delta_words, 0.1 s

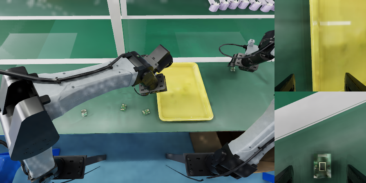R 559 521 422, 16 91 39, 93 0 -36, 63. L 90 470 245, 38 91 17, 92 -39 2, 61. Camera 552, 1 89 45, 100 -1 0

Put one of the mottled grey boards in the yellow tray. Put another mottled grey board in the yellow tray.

R right 1 down 20 near 2 tipnear 2 tipleft 1 close 1 L left 56 up 7 near 12 tipnear 1 ccw 3 tipleft 6 open 1
